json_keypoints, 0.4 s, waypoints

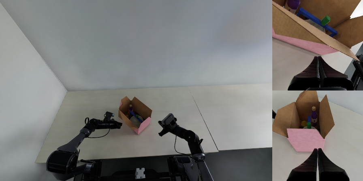R 227 -184 256, 61 50 -61, 63 -78 0, 0. L 264 107 162, 26 -70 -66, -49 -69 53, 0. Camera -76 10 987, 64 -4 -77, -4 -100 2
{"right": {"points": [153.7, -244.6, 328.8, 221.0, -176.6, 255.7, 233.7, -192.1, 255.6]}, "left": {"points": [233.4, 191.7, 241.2, 259.6, 100.6, 166.9, 269.4, 114.4, 156.2]}}

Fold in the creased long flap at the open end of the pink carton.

{"right": {"points": [154.8, -245.4, 329.3, 221.6, -177.2, 255.8, 234.3, -192.6, 255.9]}, "left": {"points": [200.9, 151.5, 240.0, 221.2, 59.2, 165.4, 232.2, 72.2, 155.0]}}
